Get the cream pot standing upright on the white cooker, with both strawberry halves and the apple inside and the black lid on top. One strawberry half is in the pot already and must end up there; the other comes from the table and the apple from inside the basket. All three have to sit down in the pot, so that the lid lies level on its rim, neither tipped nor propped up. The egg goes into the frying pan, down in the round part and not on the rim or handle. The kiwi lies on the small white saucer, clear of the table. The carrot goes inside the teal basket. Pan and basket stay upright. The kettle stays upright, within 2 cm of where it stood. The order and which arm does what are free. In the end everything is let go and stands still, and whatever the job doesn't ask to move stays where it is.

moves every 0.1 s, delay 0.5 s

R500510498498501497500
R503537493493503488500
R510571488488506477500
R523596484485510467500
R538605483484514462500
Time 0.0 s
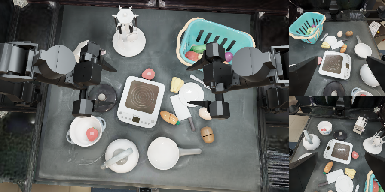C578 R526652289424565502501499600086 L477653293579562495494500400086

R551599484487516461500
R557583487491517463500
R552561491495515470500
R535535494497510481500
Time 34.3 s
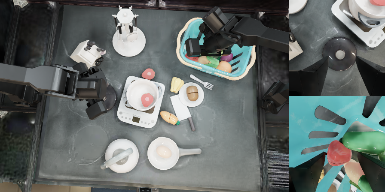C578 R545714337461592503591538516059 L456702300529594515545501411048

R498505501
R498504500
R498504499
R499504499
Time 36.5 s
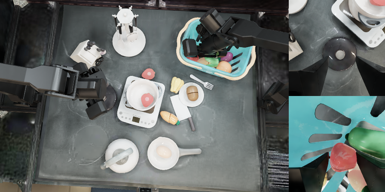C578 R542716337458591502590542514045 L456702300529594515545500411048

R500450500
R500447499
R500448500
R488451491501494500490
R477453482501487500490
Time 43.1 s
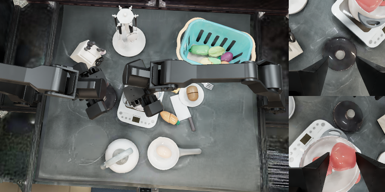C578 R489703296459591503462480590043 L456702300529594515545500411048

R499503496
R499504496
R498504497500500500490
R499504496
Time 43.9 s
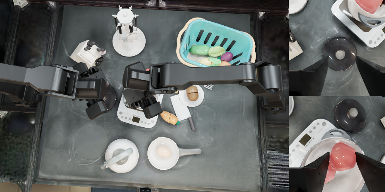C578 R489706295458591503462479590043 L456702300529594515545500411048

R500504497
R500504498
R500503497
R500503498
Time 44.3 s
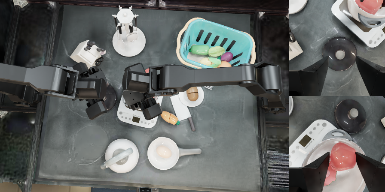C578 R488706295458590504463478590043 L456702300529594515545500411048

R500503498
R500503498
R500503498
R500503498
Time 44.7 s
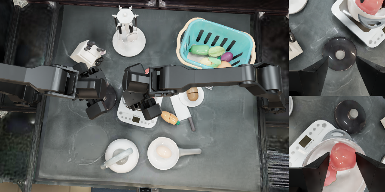C578 R488706294457590505463478590043 L456702300529594515545500411048

R501504498
R501504497
R501504498
R500503498499499499527
R500502498499499499527
R501479498499500499517
R501451502501501501500
R508445515502495502500
R514453527502488501500
R517459533501484500500
R517458532501484500500
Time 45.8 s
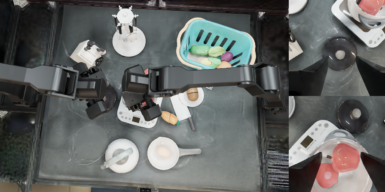C578 R488705293458591503462480590071 L456702300529594515545500411048

R513466524502487503500
R509474518502490506500
R507480516502492507500
R508479515502492508500
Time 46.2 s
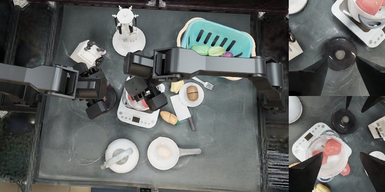C578 R492685302458591499451478584067 L456702300529594515545500411048

R505487509502495505500
R502495503
hold
hold
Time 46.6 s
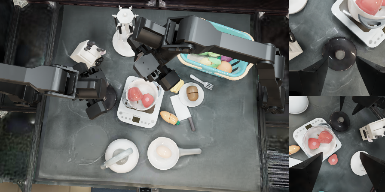C578 R496674311453588493440474576067 L456702300529594515545500411048

hold
hold
R499506502501499498500
R497524506503495494500
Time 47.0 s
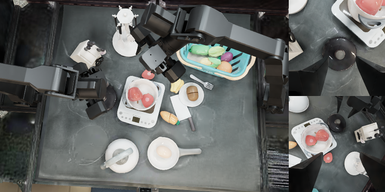C578 R497671313450586492438470572067 L456702300529594515545500411048

R496547509505489488500
R497566512507484483500
R501576513507481481500
R506577512505480481500
R510571509502481482500
R511556506501484485500
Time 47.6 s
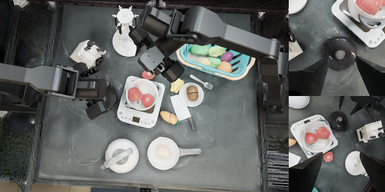C578 R497679315457590491431473567067 L456702300529594515545500411048

R508534504500489491500
R502514502500495497500
R500502501
hold
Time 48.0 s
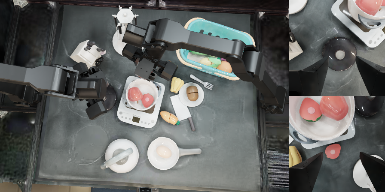C578 R500709319485598489410491543067 L456702300529594515545500411048

hold
hold
hold
hold
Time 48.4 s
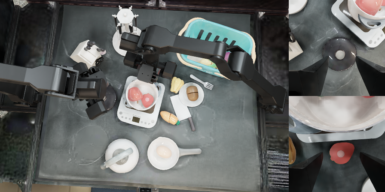C578 R502718321494599488406498534067 L456702300529594515545500411048

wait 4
R499505500
R499515500499500497500
R500518499499500497500
R500510499
R500503500
R500500500
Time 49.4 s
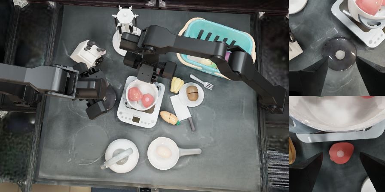C578 R502718321493599488406498534067 L456702300529594515545500411048

hold
hold
hold
hold
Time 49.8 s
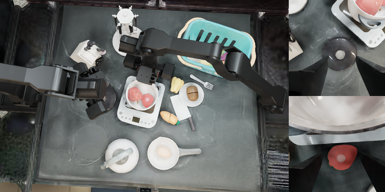C578 R501723321496599487406501534067 L456702300529594515545500411048

R500500500500500500469
R500500500500500500469
R500500500500500500482
R500500499500500500493
R500500501500500500493
R500500500500500499493
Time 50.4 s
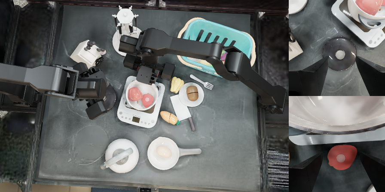C578 R502723320496599487406501534055 L456702300529594515545500411048

R500485500501500502490
R501470499501500504490
R501462499502500507490
R500461500502500509490
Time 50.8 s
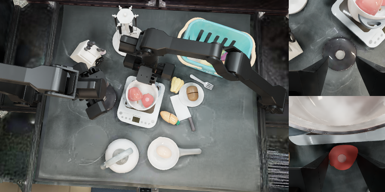C578 R502723320496599487406501535044 L456702300529594515545500411048

R501478500501500506490
R500493500
hold
hold
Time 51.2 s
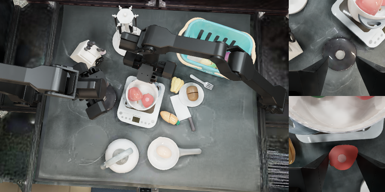C578 R502713320491599488406496534044 L456702300529594515545500411048

hold
R501490499501500502490
R500480499501500504490
R498468486501500507490
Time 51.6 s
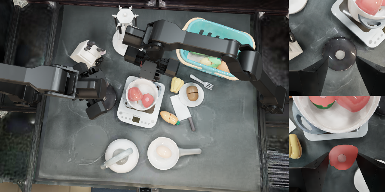C578 R501708320486598490407490534044 L456702300529594515545500411048

R494460473501500509490
R495474478501500506490
R499491493
R501501502
hold
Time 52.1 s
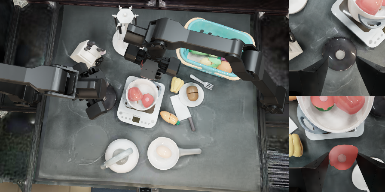C578 R501701319481598491407485534044 L456702300529594515545500411048

hold
hold
hold
R501500499499502500490
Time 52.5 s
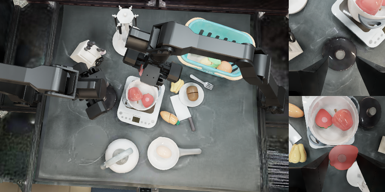C578 R500694313476597492408480535044 L456702300529594515545500411048

R501500499499504499490
R501499499499506499490
R502498498498508499490
R502499498497511499490
R502498498497512499490
R503498498497514499490
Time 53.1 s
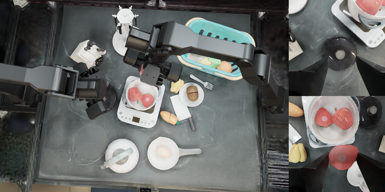C578 R500695313476597492409480536044 L456702300529594515545500411048

R504498498497515498490
R504499497497517498490
R504498496496519498490
R504498497496520498490
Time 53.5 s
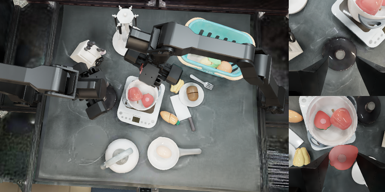C578 R500694312476597492415483549044 L456702300529594515545500411048

R504498497496521498490
R505499497496522498490
R505498496495523498490
R505498497495523498490
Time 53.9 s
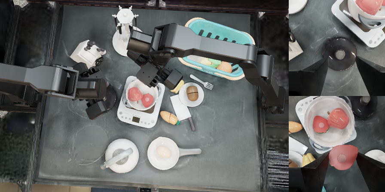C578 R502693311477597494428487568044 L456702300529594515545500411048

R506498497495524498490
R506498497495525498490
R506498496495526498490
R505498496495526498490
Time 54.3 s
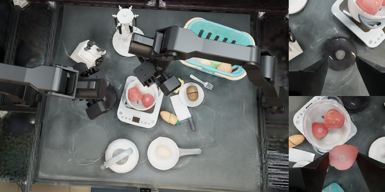C578 R503693309478598496451493587044 L456702300529594515545500411048

R506497497495526499490
R506498497495526499490
R506499497496526498490
R506498496496526499490
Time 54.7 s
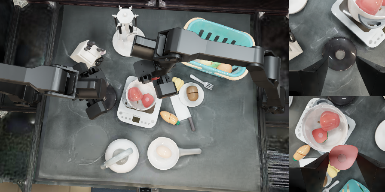C578 R505692307480598497484499599044 L456702300529594515545500411048

R506498496495527499490
R506498497495526499490
R505497497496525500490
R506498497496525500490
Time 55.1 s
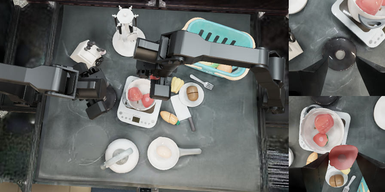C578 R507691306481598499520505598044 L456702300529594515545500411048

R506499497496525499490
R505499497496524500490
R505498497496523500490
R505498497496522500490
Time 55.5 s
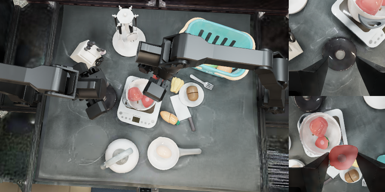C578 R509690304483599501554509584044 L456702300529594515545500411048

R504498498497520500490
R505499498497519500490
R505499497497518500490
R504499498497517500490
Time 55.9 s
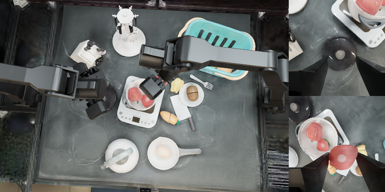C578 R510689303483599502578512561044 L456702300529594515545500411048

R503498499498515501490
R503499499498513501490
R503500499499511500490
R502500498499509500490
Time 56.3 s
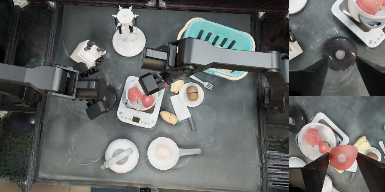C578 R511689302485599503592513538044 L456702300529594515545500411048

R502499499499508500490
R502499499499506500490
R501499500500504500490
hold
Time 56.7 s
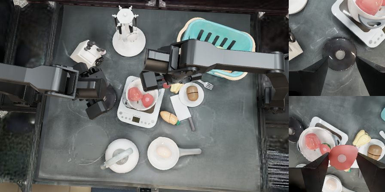C578 R512688302484599504597514520044 L456702300529594515545500411048

hold
hold
hold
hold
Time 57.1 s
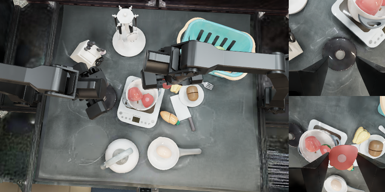C578 R513688302485599505598514511044 L456702300529594515545500411048

hold
R498501500499501501490
R495503501499505501490
R489507501498511501490
R484511501497516501490
R480514501497520502490
R478515500497522502490
R477516500496523502490
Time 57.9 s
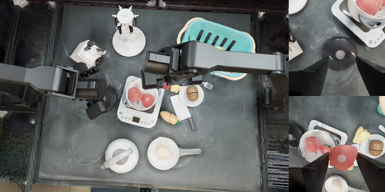C578 R512688302484599505598515509044 L456702300529594515545500411048

R478516499496523502490
R481516500497521502490
R484514500497518502490
R487511500497514502490
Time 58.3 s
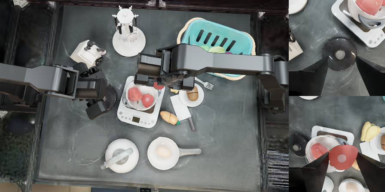C578 R504693302483598506597517482044 L456702300529594515545500411048

R492507500498509501490
R496503500500504501490
hold
hold
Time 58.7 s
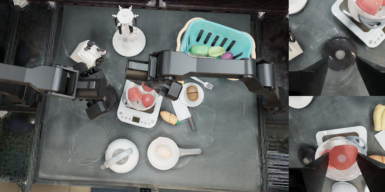C578 R497700302482598507587519454044 L456702300529594515545500411048

hold
hold
hold
R501502500500501498490
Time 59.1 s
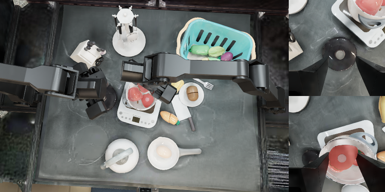C578 R494702303482598508583520447044 L456702300529594515545500411048

R501504499500501497490
R500504500501501496490
R500504499501502496490
R500504500502502497490
R500504500502502497490
R500504499501502497490
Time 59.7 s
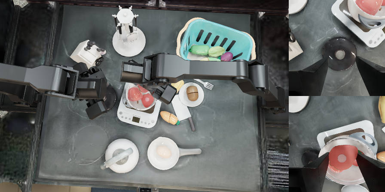C578 R495702303484598508583518447044 L456702300529594515545500411048

R500504500500502497490
R500504500
R500505500
R500505500500500499490
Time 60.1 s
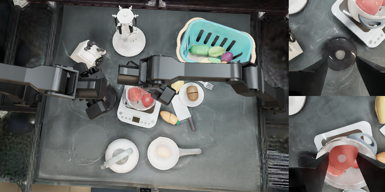C578 R495704303489599510582515445044 L456702300529594515545500411048

R500505500
R499504501500500499490
R500506500
R500505501
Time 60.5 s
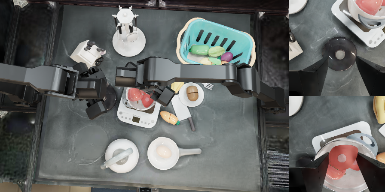C578 R495706303492599511582513444044 L456702300529594515545500411048

R500505500500500499490
R500505500
R499504500500500499490
R499505500
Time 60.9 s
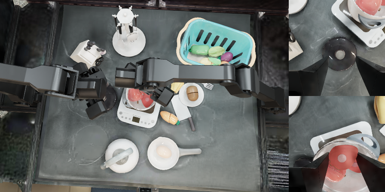C578 R495708303493599511582511444044 L456702300529594515545500411048

R499503500
R500502500
R500502499
R500502499
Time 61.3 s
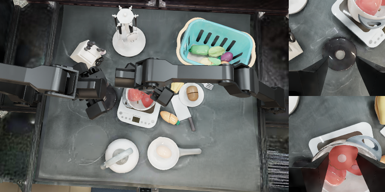C578 R495709303494599511582511443044 L456702300529594515545500411048

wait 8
R500500500500500499514
R500499500500500499510
R501477500500500506506
R501454502501500513500
R511448490502493510500
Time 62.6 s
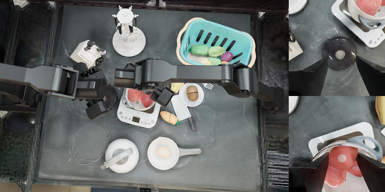C578 R495709303495599511582511443044 L456702300529594515545500411048

R521455479502487503500
R526460472501484500500
R526458473501485500500
R515474484501491500500
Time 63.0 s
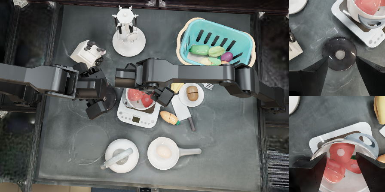C578 R495701303487599511581517444051 L456702300529594515545500411048

R505491495500497500500
hold
hold
hold
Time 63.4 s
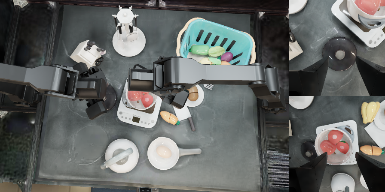C578 R504684294482598510589520460051 L456702300529594515545500411048

hold
hold
R500500500501499500500
R500504498502495499500
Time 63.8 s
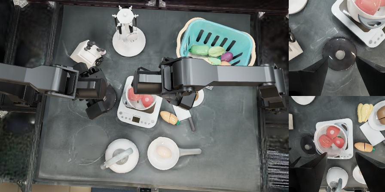C578 R505682292482598509591520463051 L456702300529594515545500411048

R501508496502490498500
R501512493503485498500
R501515490503481497500
R503519489504477496500
R504521489505474496500
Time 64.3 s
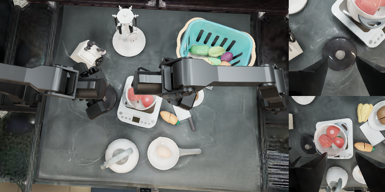C578 R505682292482598510591520465051 L456702300529594515545500411048

R506524488505472496500
R507525488505471496500
R509526488505470496500
R511526487505469496500
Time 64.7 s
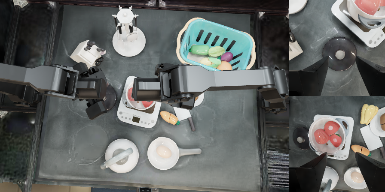C578 R506688288484598509598517490051 L456702300529594515545500411048

R512526488505469496500
R512525489504471497500
R514524490504473496500
R513521492504476497500
